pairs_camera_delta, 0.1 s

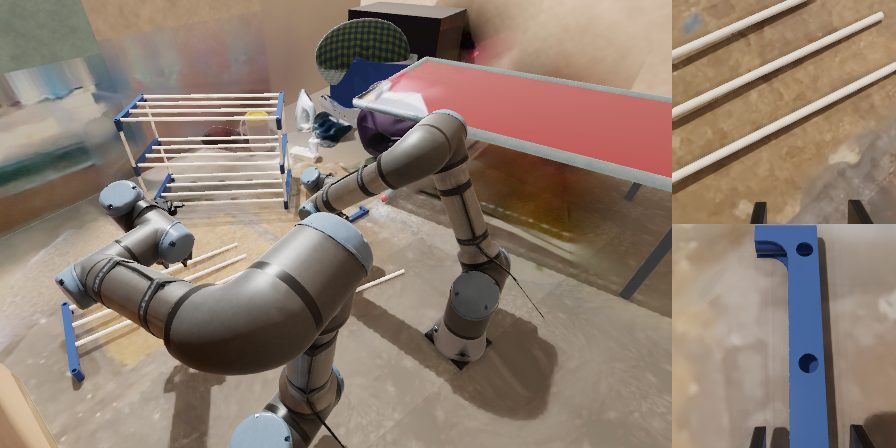R 24 -9 1434, 36 49 80, 66 47 -58, 47. L -435 107 950, -4 51 86, 99 -11 11, 45. Camera 926, -1 -77 -63

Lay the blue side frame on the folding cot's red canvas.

R: position x=+2 y=+3 z=+3 rotation rx=+0.0 ry=+0.3 rz=+0.3 grip=-24 | L: position x=+0 y=+0 z=+0 grip=-1
